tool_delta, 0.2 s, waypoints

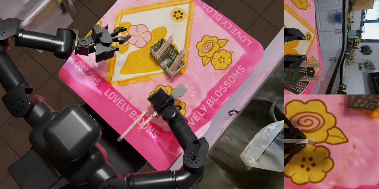R 122 1457 196, 12 99 12, 67 1 -75, 10. L -78 1235 510, 89 21 41, 43 -4 -90, 36. Camera 1473, 0 99 17, 100 0 0

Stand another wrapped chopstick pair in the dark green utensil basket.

R503500480500500499490 L500501500500500500499
